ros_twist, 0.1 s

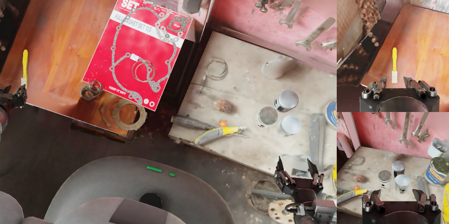R 326 -303 201, 67 18 -72, 25 -97 0, 71. L 274 456 156, 51 22 -83, 39 -92 0, 37. Camera 167 -20 1273, 16 6 -99, 33 -94 0

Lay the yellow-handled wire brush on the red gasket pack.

right_twist: {linear: {x: 0.000, y: 0.000, z: 0.000}, angular: {x: 0.00, y: 0.00, z: 0.00}}
right_gripper: {position: 0.072}
left_twist: {linear: {x: 0.029, y: 0.010, z: -0.001}, angular: {x: -0.02, y: -0.04, z: -0.05}}
left_gripper: {position: 0.036}
